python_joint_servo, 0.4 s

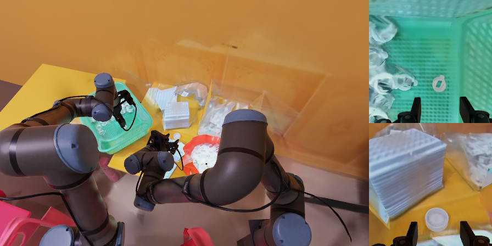R joints -16 -124 -103 -70 38 124, 474 12 39, 67 -52 -53, -61 -80 1, 55. L joints -87 -111 -106 -53 91 57, 570 282 61, 0 0 -100, -82 -58 0, 50. Camera -92 -25 1046, 55 -2 -84, -4 -100 0
right.servo_j([-0.281, -2.172, -1.802, -1.219, 0.669, 2.160])
right.gripper.move(0.055)
left.servo_j([-1.525, -1.944, -1.852, -0.921, 1.597, 0.999])
left.gripper.move(0.050)

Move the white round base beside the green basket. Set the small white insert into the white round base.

right.servo_j([-0.305, -2.183, -1.811, -1.171, 0.658, 2.125])
right.gripper.move(0.054)
left.servo_j([-1.537, -1.976, -1.849, -0.892, 1.597, 0.991])
left.gripper.move(0.034)
